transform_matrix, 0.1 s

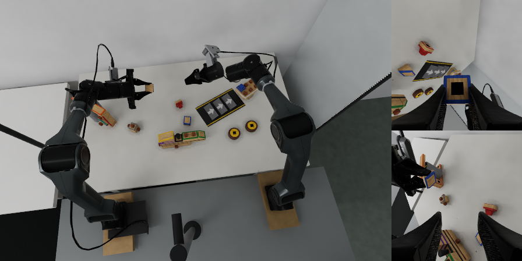R 438 -23 206, 10 82 -57, 50 -54 -68, 49. L 434 151 191, 37 -75 -56, 75 -11 65, 31. Camera -46 -5 908, 37 -2 -93, -9 -100 -2
right matrix: 0.857 0.504 0.104 0.438 0.216 -0.536 0.816 -0.023 0.468 -0.677 -0.569 0.206; gripper: 0.049
left matrix: 0.546 0.754 0.366 0.434 0.657 -0.114 -0.745 0.151 -0.520 0.647 -0.557 0.191; gripper: 0.031

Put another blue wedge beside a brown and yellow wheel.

right matrix: 0.787 0.600 0.140 0.441 0.131 -0.384 0.914 -0.011 0.602 -0.701 -0.381 0.258
left matrix: 0.556 0.725 0.407 0.454 0.556 0.041 -0.830 0.129 -0.618 0.688 -0.380 0.240; gripper: 0.000
